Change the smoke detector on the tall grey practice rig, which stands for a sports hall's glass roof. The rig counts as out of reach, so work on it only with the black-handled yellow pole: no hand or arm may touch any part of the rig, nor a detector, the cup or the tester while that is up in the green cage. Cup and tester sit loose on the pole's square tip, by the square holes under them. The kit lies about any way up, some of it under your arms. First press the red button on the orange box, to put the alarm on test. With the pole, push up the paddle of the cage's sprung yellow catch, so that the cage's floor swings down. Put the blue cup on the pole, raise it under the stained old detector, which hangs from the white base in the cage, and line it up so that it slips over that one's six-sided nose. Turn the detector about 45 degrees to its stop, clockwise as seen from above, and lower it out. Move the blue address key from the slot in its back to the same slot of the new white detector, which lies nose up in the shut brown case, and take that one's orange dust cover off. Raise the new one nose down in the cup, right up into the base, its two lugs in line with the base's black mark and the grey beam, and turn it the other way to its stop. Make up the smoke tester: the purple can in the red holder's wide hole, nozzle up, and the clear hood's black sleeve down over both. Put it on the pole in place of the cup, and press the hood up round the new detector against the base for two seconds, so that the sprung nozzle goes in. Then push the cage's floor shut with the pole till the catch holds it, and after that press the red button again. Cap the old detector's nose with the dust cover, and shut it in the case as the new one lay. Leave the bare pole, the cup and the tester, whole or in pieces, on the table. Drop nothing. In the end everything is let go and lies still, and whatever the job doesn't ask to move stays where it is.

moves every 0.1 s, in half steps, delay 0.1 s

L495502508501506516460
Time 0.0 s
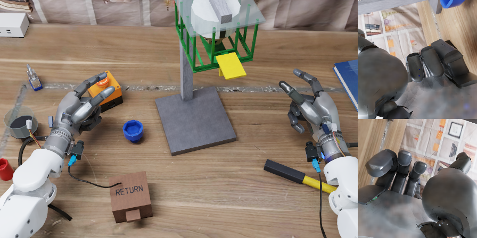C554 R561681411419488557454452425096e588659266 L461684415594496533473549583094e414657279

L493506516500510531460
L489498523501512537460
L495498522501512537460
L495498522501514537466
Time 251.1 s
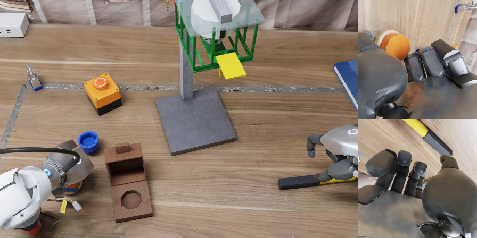C554 R575697367484598510503510401040e620629246 L434713370443577530547500588071e385635263

L499502498500498500484
L499502498500498500484
L499500498500500500484
L499476498
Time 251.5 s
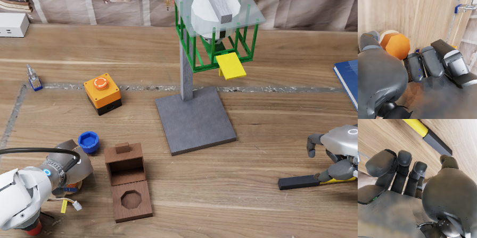C554 R575697367484598510503510401040e620629246 L434713371443577530547500588053e385635263

L499454498
L501452506
L501468506
L519484477500510500490
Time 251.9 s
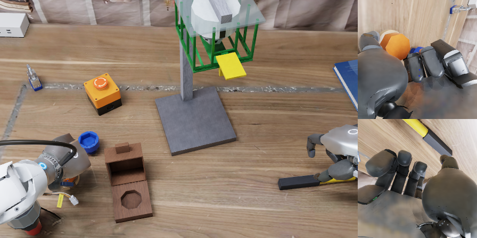C554 R575697367484598510503510401040e620629246 L434707370443577530547500588053e383631263

L537488454500518500490
L538492455500518500490
L537492454500518500490
L541490449500522500490
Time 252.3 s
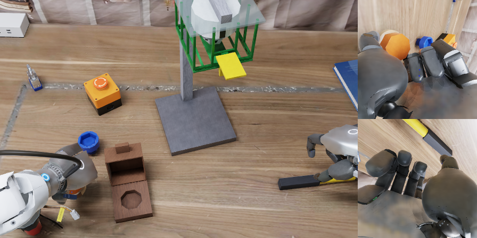C554 R575697367484598510503510401040e620629246 L440705363447577535556500583053e381627260

L537492456500518500490e497494476
L528492473500512500490e504510479
L527492486501508497490
L529490494502508499490
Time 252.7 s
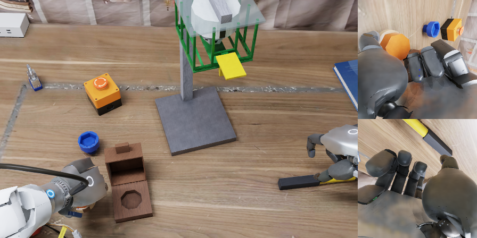C554 R575697367484598510503510401040e620629246 L446704355451577541565501576053e380626257

L535494495502508499490
L538494500502508499490
L537494503500508500490
L535492507500506500490
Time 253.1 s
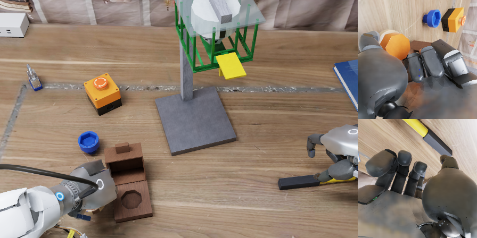C554 R575697367484598510503510401040e620629246 L452704354453577543569501573053e381628258

L536492508502506499490e515528512
L537494510502506499490
L536494508
L533494512502504499490
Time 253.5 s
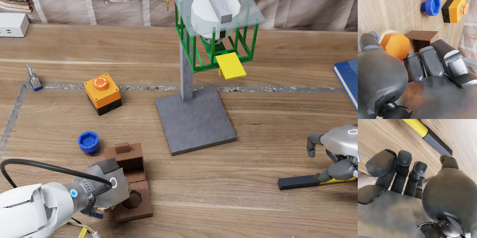C554 R575697367484598510503510401040e620629246 L458704355455577545571501570053e383632261

L533494512502506499490
L531496512500506500490
L529496513
L520496509
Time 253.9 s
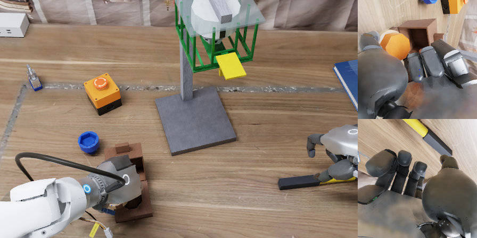C554 R575697367484598510503510401040e620629246 L465703357457577547574501568053e387637264

L517496508502504499490
L517498508
L520498509
L513498506
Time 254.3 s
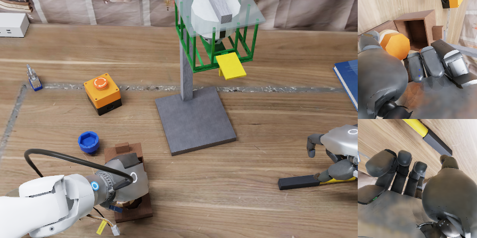C554 R575697367484598510503510401040e620629246 L469703358458577548575500566053e389639267

L508504505
L505508504500502500490
L507512503
L506510506
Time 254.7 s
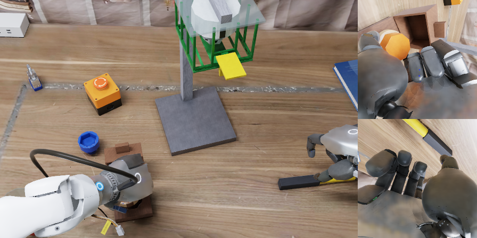C554 R575697367484598510503510401040e620629246 L470704358458577548576500566053e390641267

L505504504
L502500503
L500498504
L502496503
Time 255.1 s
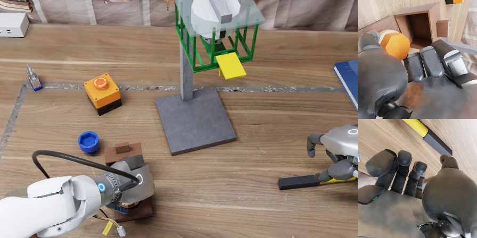C554 R575697367484598510503510401040e620629246 L471706358458577548576500565053e390642268

L502496503
L502496503
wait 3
L503504501501500502490
L507508503500500504490
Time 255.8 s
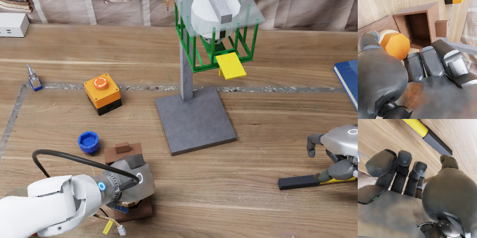C554 R575697367484598510503510401040e620629246 L471706359458577548576500565053e391642268

L506514501
L501516502
L499512498
L501512497
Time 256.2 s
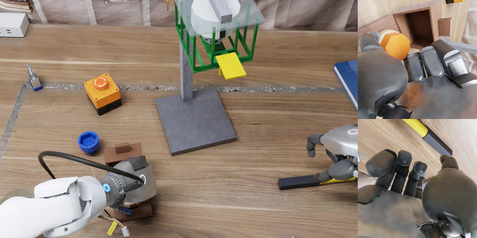C554 R575697367484598510503510401040e620629246 L471708359457576548576502565053e392643269

L500514500
L501514497
L500508496
L501504497
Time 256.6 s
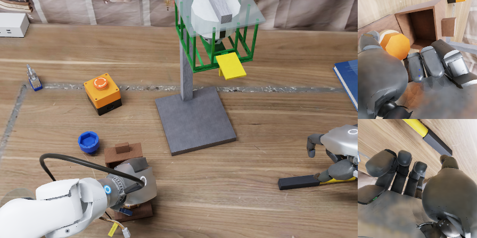C554 R575697367484598510503510401040e620629246 L472709359457576549576501565053e393644268

hold
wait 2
L499502498500500500520
L499502498500500500520
L499502498500500500511
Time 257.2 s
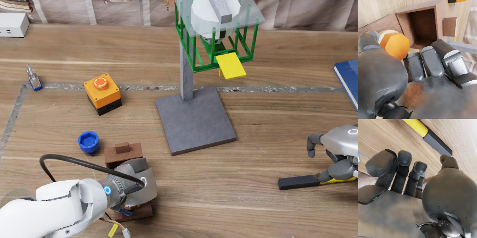C554 R575697367484598510503510401040e620629246 L472710359457576548576501565061e393644268

hold
hold
hold
L508484490
L516470481
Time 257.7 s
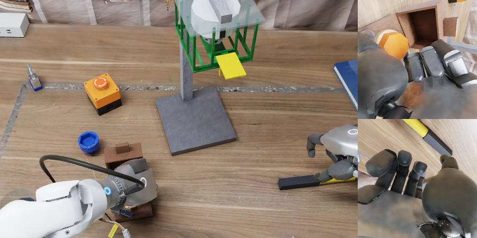C554 R575697367484598510503510401040e620629246 L472710359457576548576502565067e393644268

L526458477
L524458478
L518470484
L513482490
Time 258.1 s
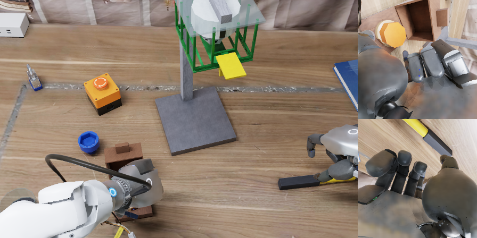C554 R575697367484598510503510401040e620629246 L475703355456576548576502565067e392644268

L501486497498498497500
L492482502496496493500
L462460519494488487525
L443442526489480479525
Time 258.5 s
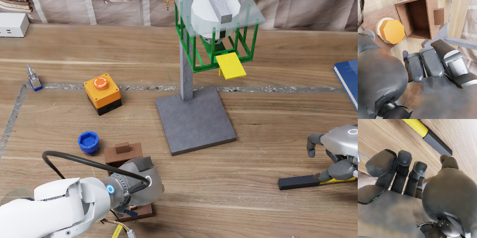C554 R575697367484598510503510401040e620629246 L475700353459580545574501567074e391642267

L432434538489476479511
L433440539490476480500
L441450538490474480500
L451458535490474480500
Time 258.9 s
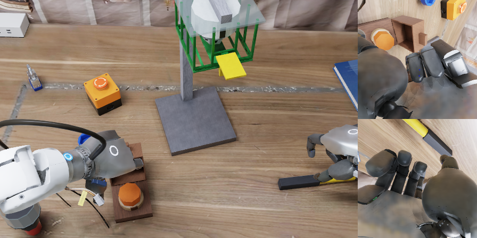C554 R575697367484598510503510401040e620629246 L464688358468590530563497578091e385634265

L463472528492478484500
L471480525493480485500
L480488522490478480500
L482492525489474479500
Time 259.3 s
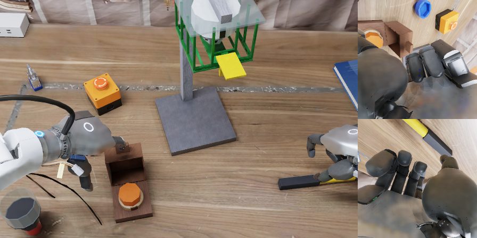C554 R575697367484598510503510401040e620629246 L458683363476595519549495587091e384633264

L492500526487474480500
L501506525487474480500
L511510521491478482500
L511512514492482486500
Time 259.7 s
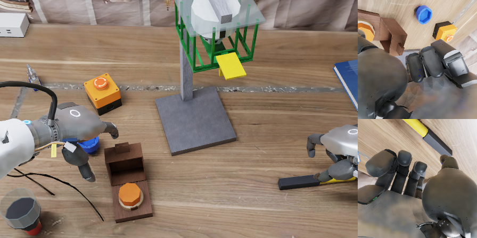C554 R575697367484598510503510401040e620629246 L457683368488599508532496595091e387638263

L511510510493486488500
L507504507496494493500
L509504506497494495500
L508506509496490493500
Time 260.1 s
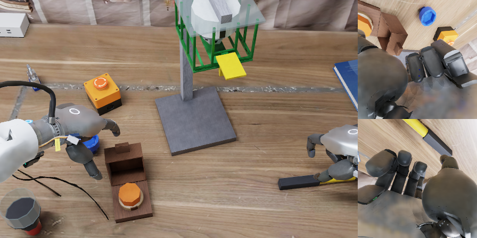C554 R575697367484598510503510401040e620629246 L459685370495600503523498597092e390642264

L510508508495490491500
L510508508496490490500
L506504506499494494500
L504502502
